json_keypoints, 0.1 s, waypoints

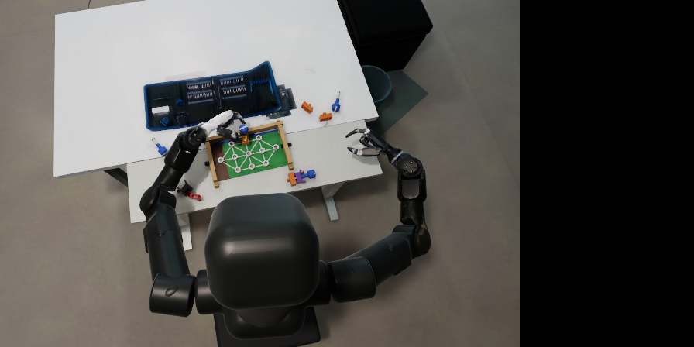R 441 -338 152, 6 98 -20, 99 -3 17, 35, tips -33 86 168, -36 142 179, -33 94 115, -52 95 113, -70 99 108. L 540 28 122, -21 -82 -53, 97 -26 2, 31, tips 3 88 164, 5 142 177, 14 99 112, 32 102 111, 50 107 111. Camera 25 -5 1151, 31 -2 -95, -8 -100 -1
{"right": {"points": [433.7, -455.8, 176.4, 413.8, -337.8, 147.8, 468.1, -339.2, 157.0], "thumb": [-33.2, 85.5, 167.9], "index": [-36.3, 141.8, 179.2], "middle": [-33.1, 93.6, 115.2], "ring": [-52.0, 94.9, 112.8], "little": [-70.2, 98.6, 108.4]}, "left": {"points": [565.3, 127.1, 185.1, 564.3, 21.8, 122.2, 515.4, 34.9, 121.4], "thumb": [3.3, 88.3, 164.4], "index": [5.3, 141.9, 176.9], "middle": [13.6, 99.3, 111.5], "ring": [32.1, 102.3, 110.8], "little": [49.5, 107.1, 110.5]}}

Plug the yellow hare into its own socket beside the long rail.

{"right": {"points": [434.4, -456.3, 176.8, 410.8, -338.3, 147.6, 471.1, -339.6, 157.9], "thumb": [-33.2, 86.1, 167.7], "index": [-36.2, 140.8, 179.1]}, "left": {"points": [565.5, 126.6, 177.0, 549.3, 24.9, 114.6, 530.0, 30.1, 114.4], "thumb": [3.2, 87.3, 164.7], "index": [5.4, 141.8, 176.9]}}
